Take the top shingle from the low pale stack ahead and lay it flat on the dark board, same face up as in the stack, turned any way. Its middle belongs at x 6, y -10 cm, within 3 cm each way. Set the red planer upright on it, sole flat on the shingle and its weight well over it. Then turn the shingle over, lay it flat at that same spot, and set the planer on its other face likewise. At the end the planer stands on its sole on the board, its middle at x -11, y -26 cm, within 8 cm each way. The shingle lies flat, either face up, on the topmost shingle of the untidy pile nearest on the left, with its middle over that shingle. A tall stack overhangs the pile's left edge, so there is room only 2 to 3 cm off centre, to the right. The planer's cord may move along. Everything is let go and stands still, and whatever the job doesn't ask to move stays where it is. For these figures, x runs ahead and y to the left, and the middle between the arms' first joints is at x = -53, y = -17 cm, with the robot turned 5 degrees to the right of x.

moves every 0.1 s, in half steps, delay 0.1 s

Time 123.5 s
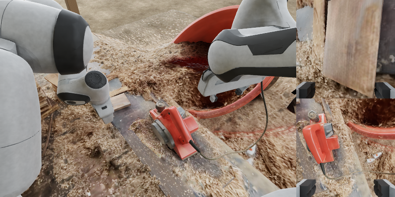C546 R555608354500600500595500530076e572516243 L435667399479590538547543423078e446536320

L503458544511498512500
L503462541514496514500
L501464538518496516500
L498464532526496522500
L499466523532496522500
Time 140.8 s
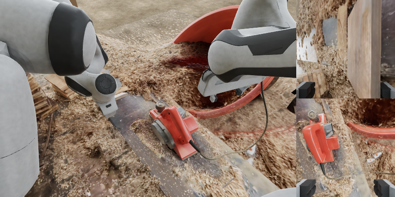C546 R555608354500600500595500530076e572516243 L436658404467578554541563434079e449532315

hold
hold
L502502496500502500460
L504504490500502500460
L507506487500500500460
L509506486501498499460
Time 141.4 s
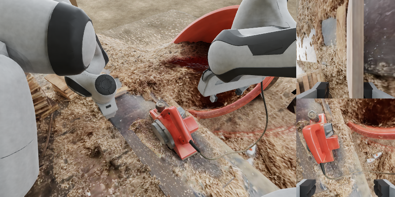C546 R555608354500600500595500530076e572516243 L436658403467578554540563433030e449531314

L509506489501498499481
L507504490501500499487
L504496496501500499488
L503492497500500500488
L503468497
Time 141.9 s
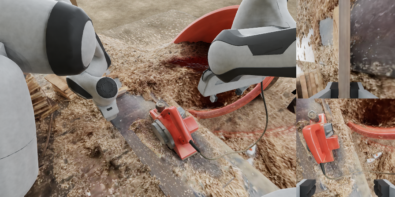C546 R555608354500600500595500530076e572516243 L437659401467578554540563433013e449531314

L503446497
L485422495494490494490
L465406492490480487490
L438406490483470480490
L425412486479468475490
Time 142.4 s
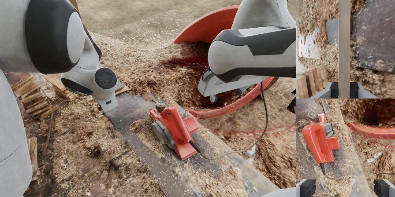C546 R555608354500600500595500530076e572516243 L436650402466580550546561435013e446526308

L438438484484476477490
L432442484484474477490
L431442486481470477490
L427434490478464474490
L421426492478462471490
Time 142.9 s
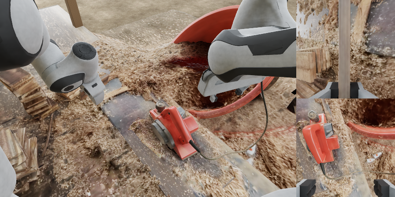C546 R555608354500600500595500530076e572516243 L422639400468589532566545441013e438520298

L418422495479462470490
L415420501481462468490
L418424495484458477490
L422430488486456483490
L439450467492456500490
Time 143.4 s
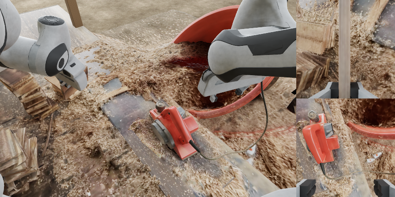C546 R555608354500600500595500530076e572516243 L407627395477597510587525457013e433516290

L453466448497454511490
L471480458501466513490
L476488446502466517490
L475490433504464521490
L479490446504470518490
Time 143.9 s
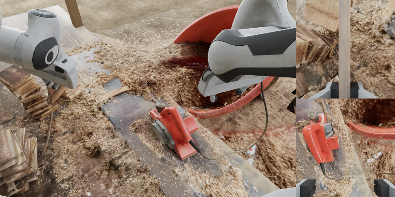C546 R555608354500600500595500530076e572516243 L400622385469595499593530477013e431515284

L477486436505470520490
L476484429505466523490
L480486444504472518490
L480486436505470520490
L479486432505466523490
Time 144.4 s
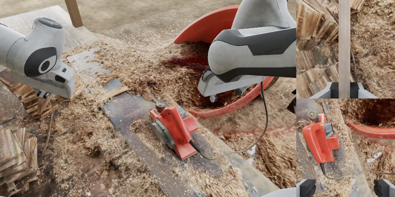C546 R555608354500600500595500530076e572516243 L396622372456590491590543495013e430513276

L481488446504472518490
L480488439504470521490
L478488430504466524490
L480490444505472520490
L480490439504470521490
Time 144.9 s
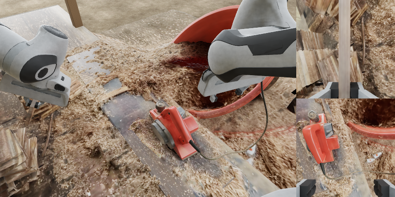C546 R555608354500600500595500530076e572516243 L392621359446582480582556511013e430512270

L478490430504468524490
L481490446504474518490
L480490439504472521490
L479490432504468524490
L481490446505474520490
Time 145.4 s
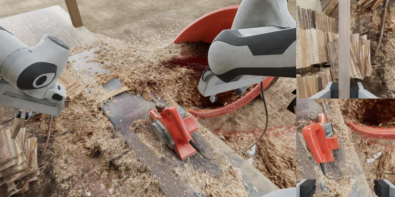C546 R555608354500600500595500530076e572516243 L389620346440573469569568525013e430512265

L472502447504478516490
L463510450504482513490
L460514455504484510490
L460520464503490506490
L462520475504494502490
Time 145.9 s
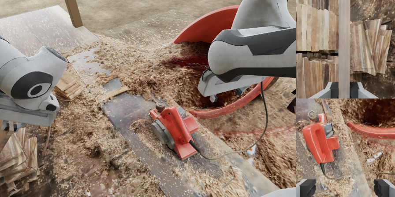C546 R555608354500600500595500530076e572516243 L384621335437567460558575533013e430512262

L464520485
L468520492506500497490
L476518501507500496490
L482520504507500496490
L484520507507500496490
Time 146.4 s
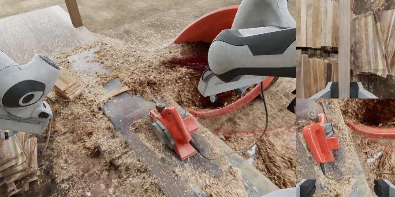C546 R555608354500600500595500530076e572516243 L379623330436565458555576534013e430512262

L484522507507502496490
L481524507507502496490
L481526507506500497490
L483524508504500496490
L486520511504500496490
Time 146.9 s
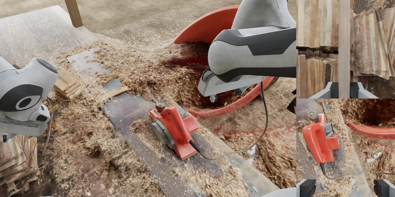C546 R555608354500600500595500530076e572516243 L377625328436565459555576534013e429512262

L488518514504500496490
L491516514506500494490
L491514514507500496490
L491514514507500496490
L491510511
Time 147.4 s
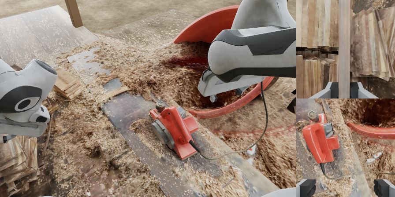C546 R555608354500600500595500530076e572516243 L377626328437566460556575535013e429512262

L493508510
L496502507
L497498508
L498496507
L497496506
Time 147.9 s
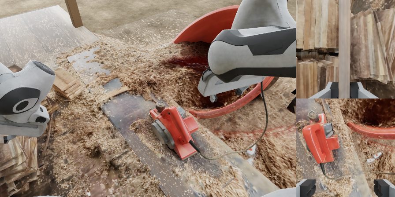C546 R555608354500600500595500530076e572516243 L376628329438567461557574536013e429512264

L500498503
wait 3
L497500497
L496502496
L492504494
L489504491
L490504493
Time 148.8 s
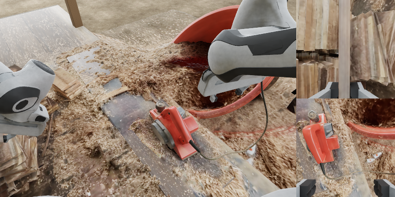C546 R555608354500600500595500530076e572516243 L375628330437567461557574536013e429512264

L493504493
L497504494
L499504496
L500502497
L500502497
L499502496
L499502496
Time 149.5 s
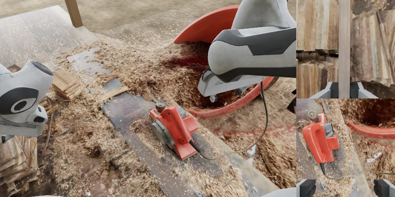C546 R555608354500600500595500530076e572516243 L374628329437567460556574536013e429512264

L500502497
L502502496
L503502497
L503502497
hold
hold
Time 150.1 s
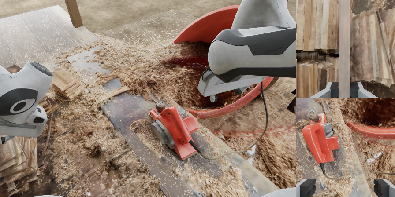C546 R555608354500600500595500530076e572516243 L374628329437567461557574536013e429512264

L499496499500500500540
L494494497500500500540
L496494498500500500540
L497494497500500500540
L500498500500500497523
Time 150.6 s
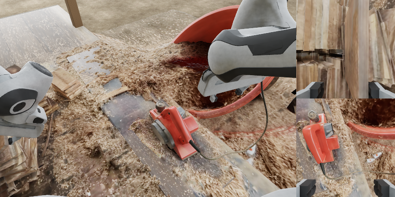C546 R555608354500600500595500530076e572516243 L374628329437567461557574536060e429512264

L503500500502500496513
L503502500
L503504500
L503508500503500494500
L503512497502500493500
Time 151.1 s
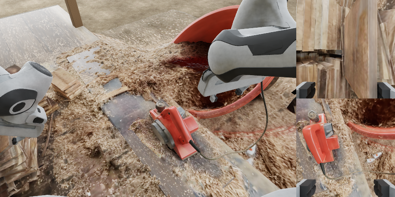C546 R555608354500600500595500530076e572516243 L374629329437568461557574536078e429512264

L503510497
L502506496
L501504499
hold
hold
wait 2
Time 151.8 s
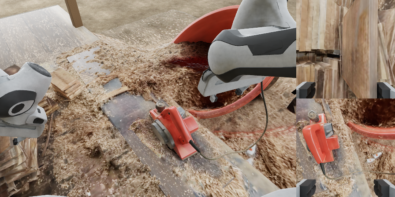C546 R555608354500600500595500530076e572516243 L374630329438569462558572537078e429512264

hold
hold
hold
hold
hold
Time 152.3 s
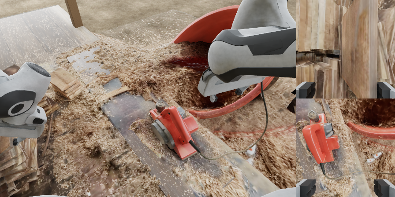C546 R555608354500600500595500530076e572516243 L374630329439570462559572537078e428512264

hold
hold
hold
L501504501
L501510501
L499518501501500499500
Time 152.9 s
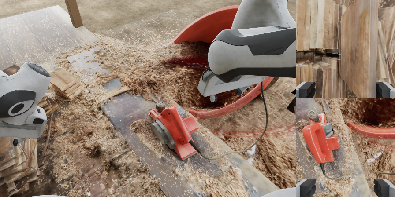C546 R555608354500600500595500530076e572516243 L374630329440570462559572537078e428512265

L497524500
L494528497503498497500
L493530496
L493528496
L492526494504498502500
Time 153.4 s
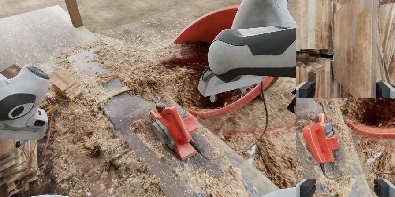C546 R555608354500600500595500530076e572516243 L374634329442572462562569537078e428512268

L492520494
L492518494
L490518493
L489514494501500507500
L490512496501500507500
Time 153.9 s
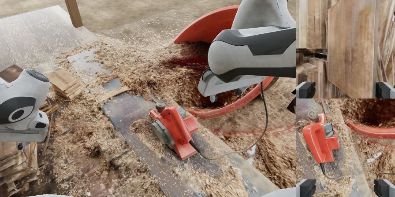C546 R555608354500600500595500530076e572516243 L374638329444574462563568538078e427513271

L490512496501500507500
L490508496501502507500
L489504497501502507500
L489502497501502507500
L489500497503500506500
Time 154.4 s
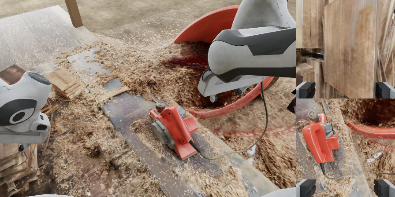C546 R555608354500600500595500530076e572516243 L374640328443573462563568538078e427513273

L489500497503500506500
L489498497503500506500
L492498497
L494500494
L494500494
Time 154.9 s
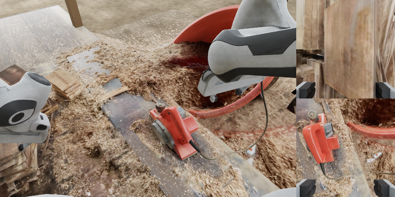C546 R555608354500600500595500530076e572516243 L374640329442573463562568539078e427513273

L494498494
L494498494
L494498494
L503502500
L511504503
L525504512
L538502522
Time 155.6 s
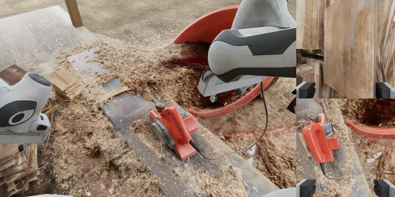C546 R555608354500600500595500530076e572516243 L374640329442573463561569539078e427513273

L553486532
L566470540
L568440543
L570414544
L575384544
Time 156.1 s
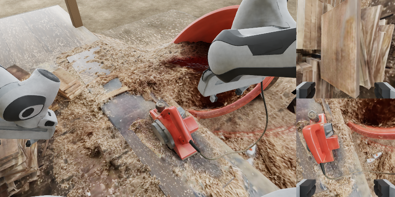C546 R555608354500600500595500530076e572516243 L380638333441572463561569539078e428513273

L581366544
L566394531
L549430517497502494500
L534466501494502494500
L526486495494500494500
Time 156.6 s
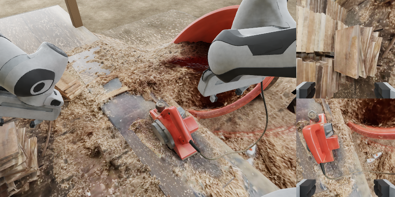C546 R555608354500600500595500530076e572516243 L387621340440572465559570541078e431512263

L526492495493500496500
L527492496494500494500
L524492499496502496500
L517492503
L508492503
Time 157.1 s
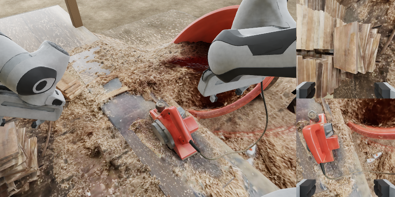C546 R555608354500600500595500530076e572516243 L390621339441572463561569539078e431512262

L501494501
L499496501
hold
hold
hold
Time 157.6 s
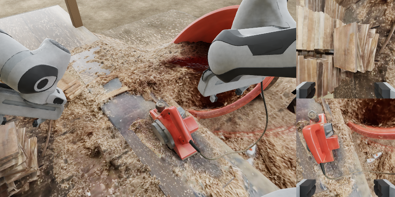C546 R555608354500600500595500530076e572516243 L391620339441572463561569538078e431512261

hold
hold
hold
hold
hold
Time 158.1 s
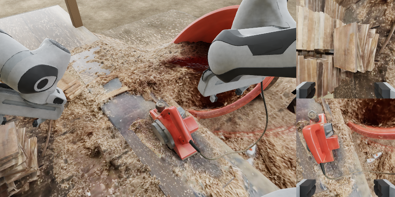C546 R555608354500600500595500530076e572516243 L391620339441572463561569538078e431512261

hold
hold
hold
hold
hold
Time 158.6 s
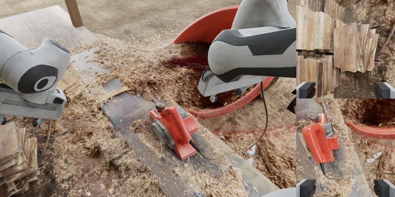C546 R555608354500600500595500530076e572516243 L391620339441572463561569538078e431512261

hold
hold
hold
hold
hold
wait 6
done
